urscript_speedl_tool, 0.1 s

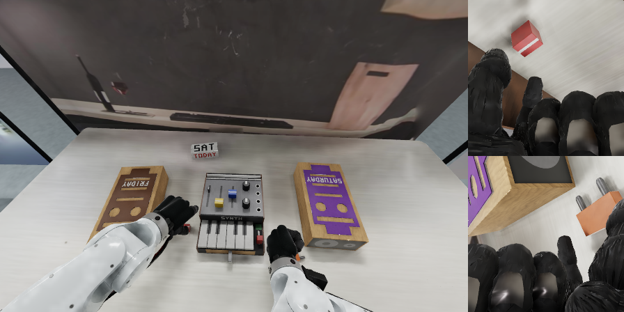R 163 570 169, 48 88 6, 15 -2 -99, 50, tips -16 -111 188, -17 -176 187, -4 -125 121, 9 -128 111, 20 -126 100. L -146 562 240, 32 94 -5, 4 3 100, 31, tips 0 120 187, -4 168 185, 1 124 124, 13 124 111, 23 124 101. Camera 613, -1 74 67, 100 1 0

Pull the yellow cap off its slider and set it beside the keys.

speedl(in_tool([0.000, 0.000, 0.000, -0.02, 0.01, -0.01]), a=5) # right
rq_move(112) # right
set_thumb([0.000, 0.000, 0.000]) # right
set_index([0.000, 0.000, 0.000]) # right
set_middle([0.000, 0.000, 0.000]) # right
set_ring([0.000, 0.000, 0.000]) # right
set_little([0.000, 0.000, 0.000]) # right
speedl(in_tool([-0.135, 0.041, -0.106, 0.01, -0.11, 0.00]), a=5) # left
rq_move(161) # left
set_thumb([0.000, 0.000, 0.000]) # left
set_index([0.000, 0.000, 0.000]) # left
set_middle([0.000, 0.000, 0.000]) # left
set_ring([0.000, 0.000, 0.000]) # left
set_little([0.000, 0.000, 0.000]) # left
